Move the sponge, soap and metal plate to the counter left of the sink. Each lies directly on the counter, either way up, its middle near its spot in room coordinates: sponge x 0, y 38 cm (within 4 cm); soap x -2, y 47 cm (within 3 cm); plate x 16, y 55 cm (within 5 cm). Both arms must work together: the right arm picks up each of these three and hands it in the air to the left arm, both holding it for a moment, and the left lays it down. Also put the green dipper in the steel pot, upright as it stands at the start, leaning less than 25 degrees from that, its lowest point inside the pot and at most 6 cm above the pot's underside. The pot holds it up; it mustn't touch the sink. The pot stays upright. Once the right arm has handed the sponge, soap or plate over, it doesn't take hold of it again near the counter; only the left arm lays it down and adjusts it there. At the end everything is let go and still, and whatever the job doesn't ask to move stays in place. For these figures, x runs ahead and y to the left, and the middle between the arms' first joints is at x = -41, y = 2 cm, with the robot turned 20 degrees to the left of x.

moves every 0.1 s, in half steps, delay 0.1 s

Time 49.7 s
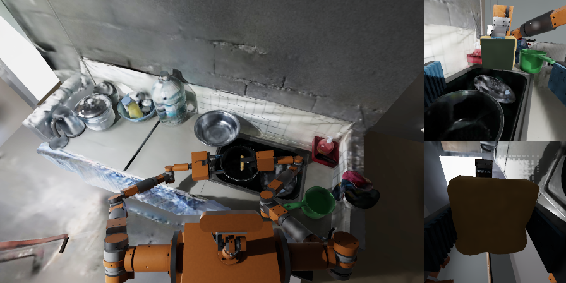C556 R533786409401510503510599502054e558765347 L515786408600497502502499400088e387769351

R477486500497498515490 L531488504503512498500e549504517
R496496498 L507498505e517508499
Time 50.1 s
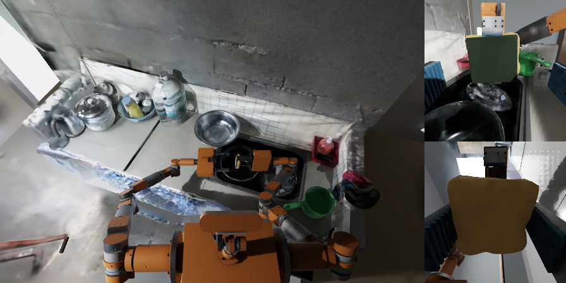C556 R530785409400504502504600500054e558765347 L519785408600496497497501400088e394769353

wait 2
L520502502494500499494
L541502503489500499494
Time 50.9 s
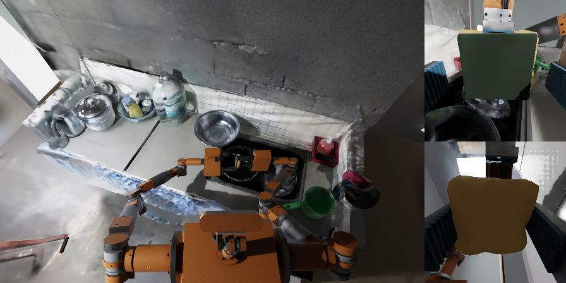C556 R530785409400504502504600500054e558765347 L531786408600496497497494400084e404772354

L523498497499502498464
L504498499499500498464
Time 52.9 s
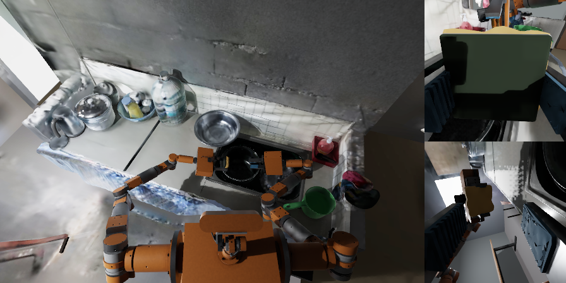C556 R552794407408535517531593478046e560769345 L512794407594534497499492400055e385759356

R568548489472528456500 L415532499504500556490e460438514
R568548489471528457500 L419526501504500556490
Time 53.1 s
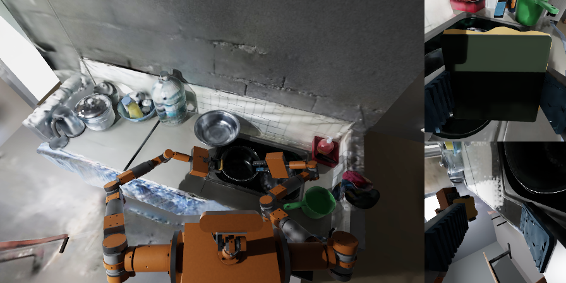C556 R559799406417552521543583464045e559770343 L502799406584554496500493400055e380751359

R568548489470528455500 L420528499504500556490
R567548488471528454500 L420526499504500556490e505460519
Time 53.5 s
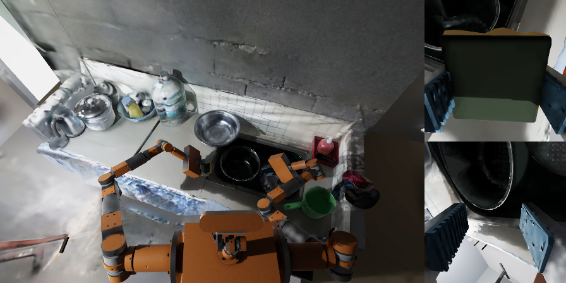C556 R574810403445581521555554436045e557773339 L484806405553585497503495400055e380741363

R567546488472526456500 L423528497502500557490e539490520
R567546488471526457500 L423532497502500554490e546504517
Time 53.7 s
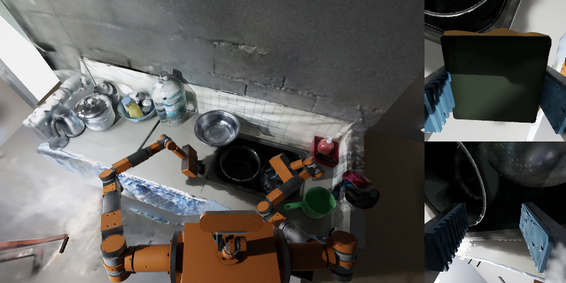C556 R582816402463591516556536425045e557774338 L474809405532595498503497400055e384739365

R567546488470528455500 L429534495501500553490
R568550487471528454500 L445564495500502541490
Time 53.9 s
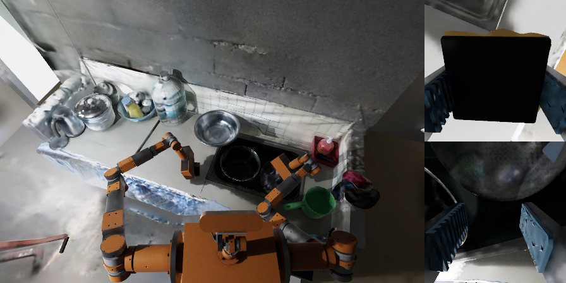C556 R590821400481598508551517416045e557775337 L466813404512599499504498400055e389740367

R568554487472526456500e520516497 L465592497501500527490e538562490
R553580486478520469500e527528489 L485586494500500513490e526570482
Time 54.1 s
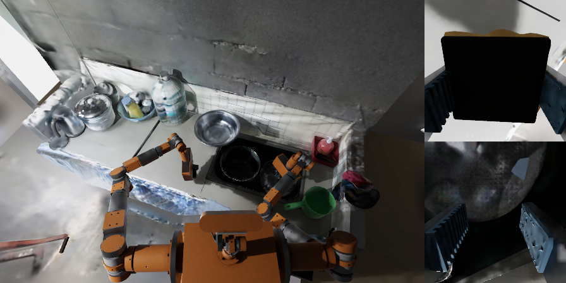C556 R597827399498600498543499410045e559777337 L461823405500600500504500400055e393745367

R543606486484514477500 L502568493
R526608484490506487500 L502546496
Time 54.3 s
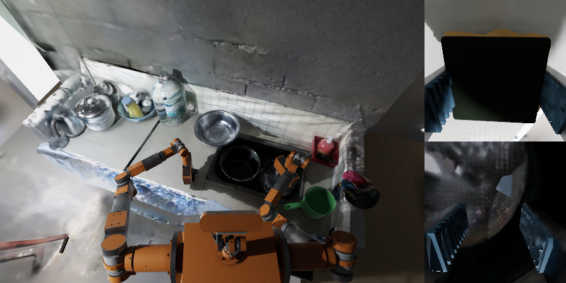C556 R602838398508599493538490408045e561779335 L462830404500600500504500400055e395750365

R510598487 L499530496
R506570488 L500514497500500500522e512544480
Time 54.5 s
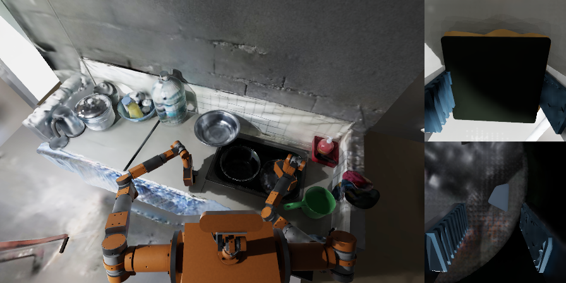C556 R603849397509599492538489408045e563782333 L461833404500600500504500400055e396753364

R503544490 L502502499500500500522e513548477
R502522496 L506502495499500498514
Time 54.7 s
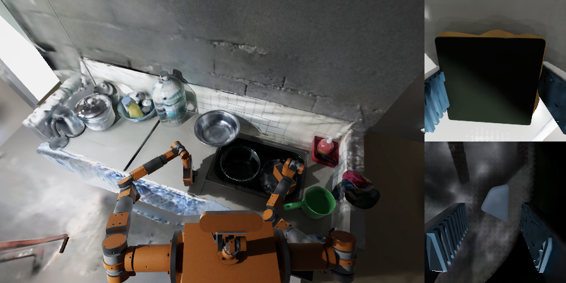C556 R603854396509599491538488408045e564784332 L461834404499600500504500400075e396757362

R502506499
hold
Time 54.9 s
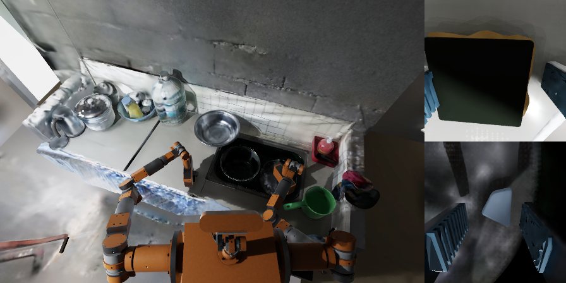C556 R604854396509599491538488408045e565784331 L461834404500600499504499400076e397758361

hold
hold
R502518499 L499500506500500500512
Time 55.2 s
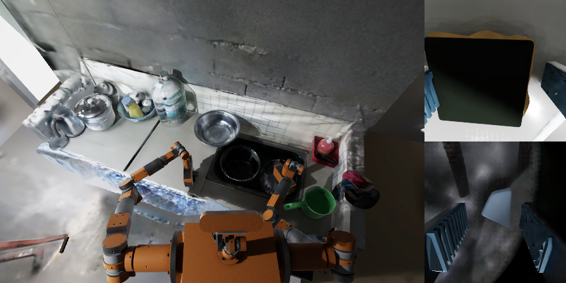C556 R604854396509599491538488408045e565784331 L461834404500600499504500400076e397758361

R503536498 L500500510500500500512
R502524496500500500489 L501478507e511518491
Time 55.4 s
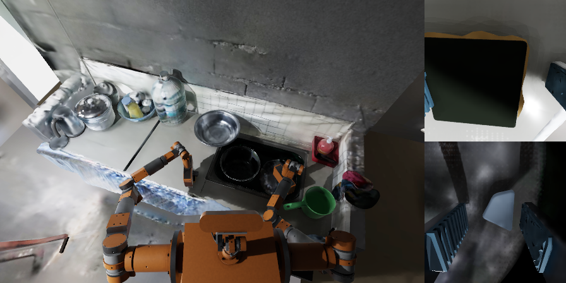C556 R604858396509599491538488408045e565785331 L461834405500600499504499400088e398759361

R500506497500500500489 L500456503e509518493
R500502500500500500483 L504458499
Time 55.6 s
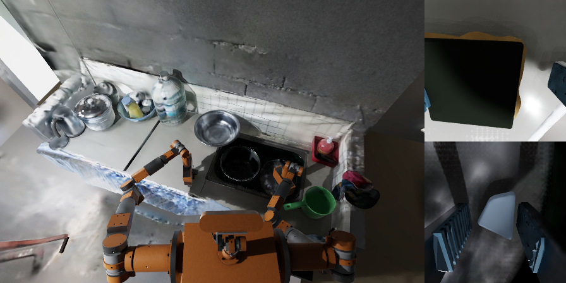C556 R604859396509599491538488408035e566785331 L461829406499600500504500400088e398759361

R500502500500500500487 L503458500
R500500500500502500494 L500476500
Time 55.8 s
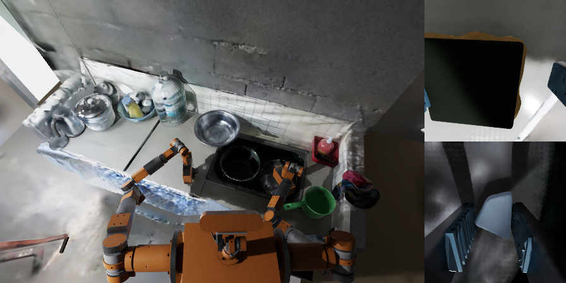C556 R604859396509599491538488408029e566785331 L461825405499600500503500400088e399759361

R500500500500500500494 L500494503e505510496
R500502500500500500494 Le506512495
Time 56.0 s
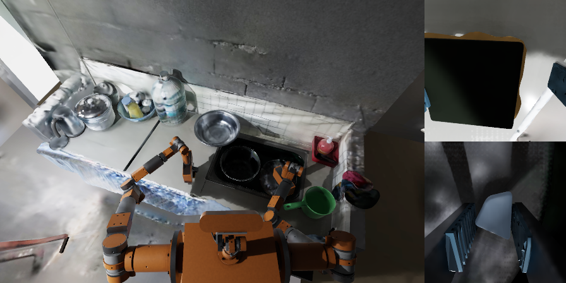C556 R604859396509599491537488408029e566785331 L461824406499600500504500400088e399759361

R500502500500500500504
hold
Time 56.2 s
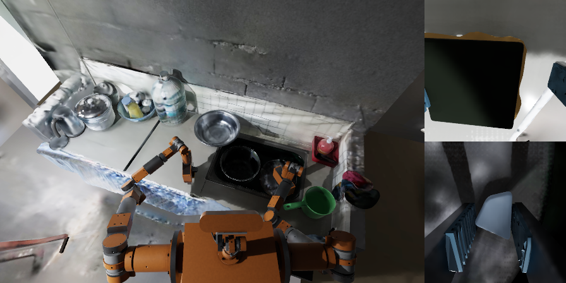C556 R604859396509599491537488408029e566785331 L461824406499600500504500400088e399760361

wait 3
L502506496500500487500
L501514492501500476500
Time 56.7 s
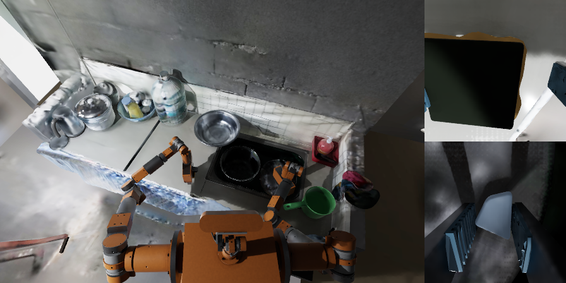C556 R604859396509599491537488408029e566785331 L463824405505600500503500400088e397761359

L496522488501498466500
L496530485501500456500
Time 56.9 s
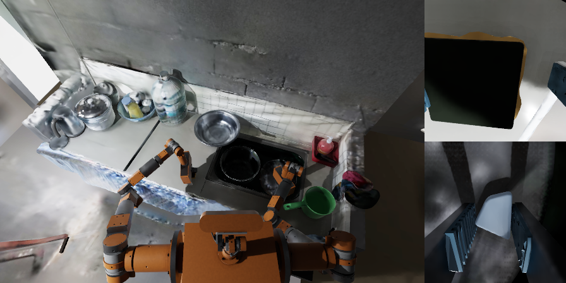C556 R604859396509599491537488408029e566785331 L463826405517598501503500400088e391765354

L493528485500500459500
L492524486499498470500
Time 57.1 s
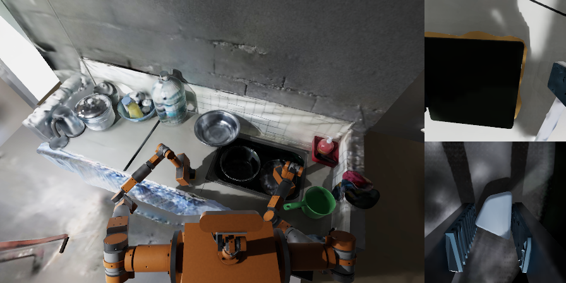C556 R604859396509599491537488408029e566785331 L462829403533594501503500400088e384770348

L494518492499498480500
L496514498500500487500
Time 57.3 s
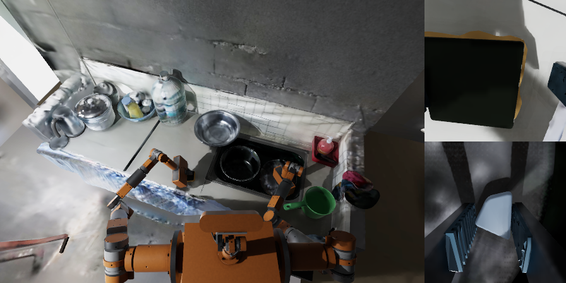C556 R604859396509599491537488408029e566785331 L463830402541591501504500400088e381773343

L500512497500500490500
L499510498501500492500
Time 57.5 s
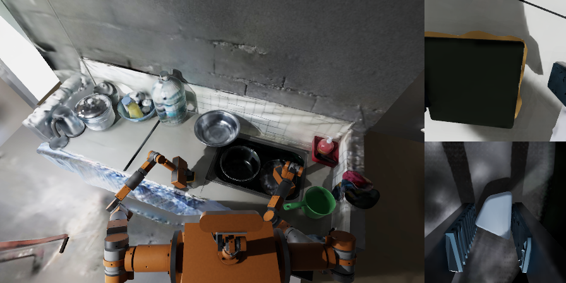C556 R604859396509599491537488408029e566785331 L463831402545589501503500400088e380774341

L499510498501500492500
L500510500499500493500
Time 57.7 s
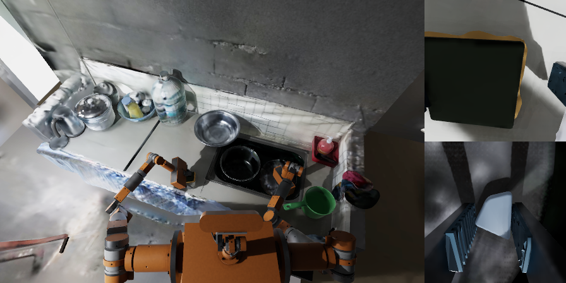C556 R604859396509599491537488408029e566785331 L463832402548588502503500400088e379775340

L500508500
hold
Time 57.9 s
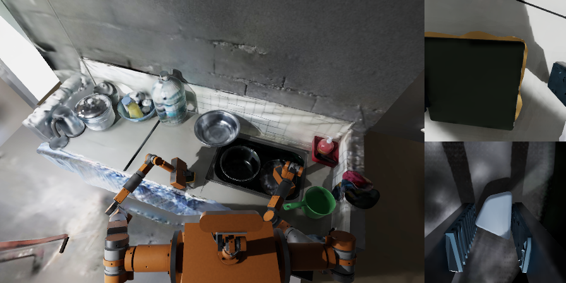C556 R604859396509599491537488408029e566785331 L463833402550587502503500400088e379776339

hold
hold
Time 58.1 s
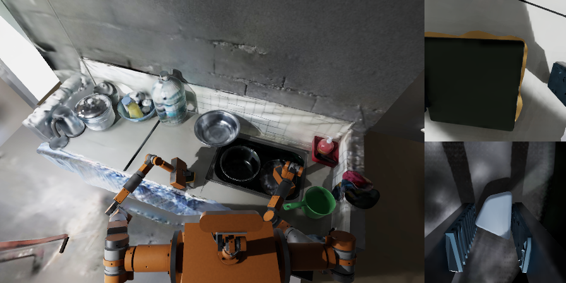C556 R604859396509599491537488408029e566785331 L463833402550587502503500400088e379776339

L500504500
L500508500
L499506498
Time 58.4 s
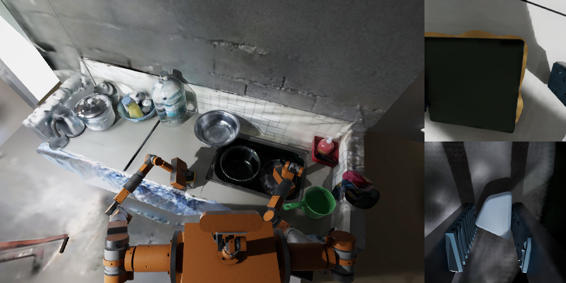C556 R604859396509599491537488408029e566785331 L463833403550587502503500400088e379776339

L500504500
L500506500
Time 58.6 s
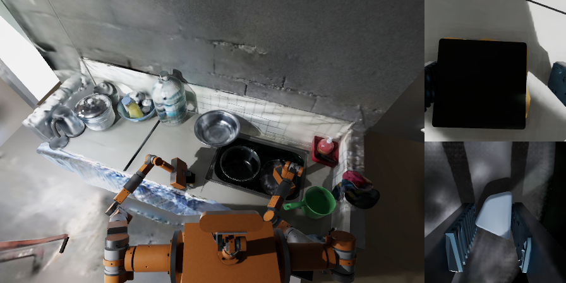C556 R604859396509599491537488408029e566785331 L463833403550586502503500400088e379776339

L499506498
L500500500
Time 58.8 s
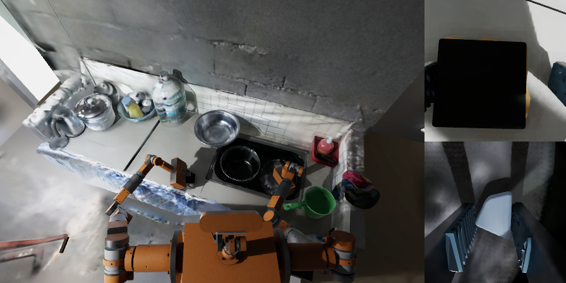C556 R604859396509599491537488408029e566785331 L463833403550586502503500400088e379776339

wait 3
R500472500 L499490498
R498444501 L499476498
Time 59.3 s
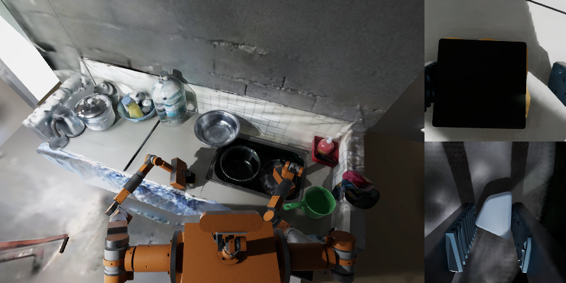C556 R604858395509599490537487408029e565785331 L463833402550587502504500400088e379776339

R497414505 L500456500
R493392508 L500442503
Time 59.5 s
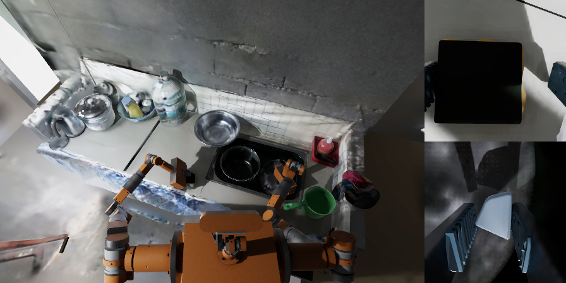C556 R604849395509599490537487408029e564783332 L463830402549587501503499400088e379775340

R483388514506496508500 L505434503502500496500
R468390515512490516500 L511430504501500494500
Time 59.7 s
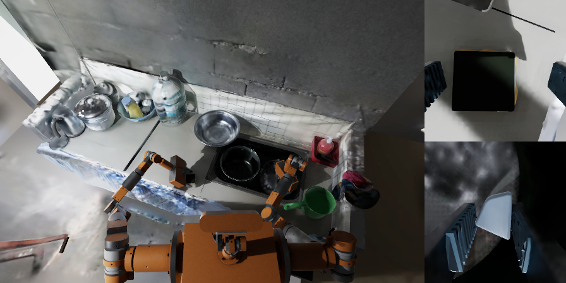C556 R602837396506599491539490408029e562780335 L463823402550586501503500400088e378773341

R450406517520484528500 L532438505500502484476
R432426518527478537500 L553448509502502473476
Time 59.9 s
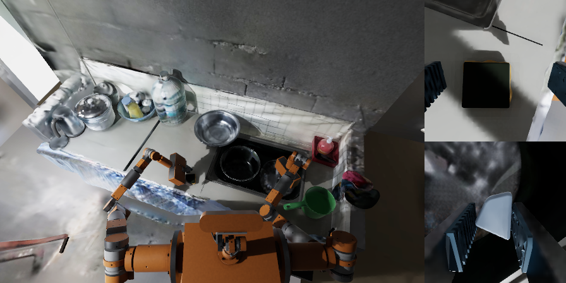C556 R596825398496600499545501411029e560777336 L466815403555584502503500400079e378772342

R427442514529476540500 L562462507501502469485
R426454513528474542500e500502497 L568472505501502466495
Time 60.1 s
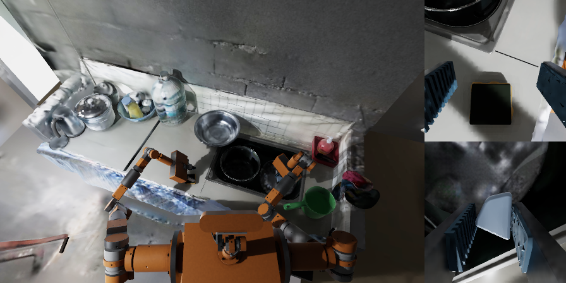C556 R588819400480598509552519417029e558776336 L473811403565576501502500400067e380774341

R427458512527474540500e504504499 L569472507501502466500
R427458512527474540500 L568472505501504466500e534526491
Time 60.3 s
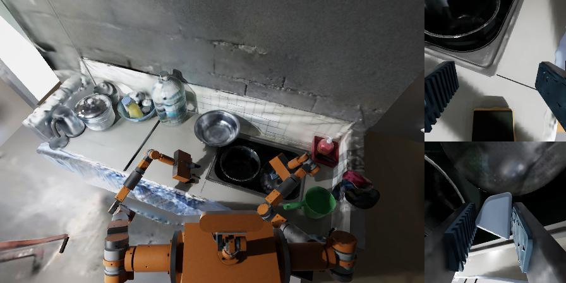C556 R580814401463592516556536426029e558776336 L480807404574567501501500400066e384777340

R427458512526474543500 L569472507501502466500
R427460512526474543500 L569472507501502466500
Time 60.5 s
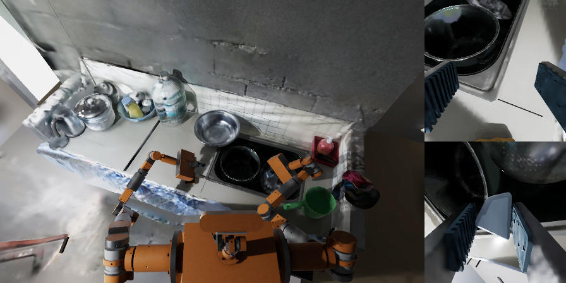C556 R572809403447582521556553436029e558776337 L488804405582557501501500400065e388780339

R427458512528474542500 L571470505501504466500
R426456510526474543500 L568472505501502466500
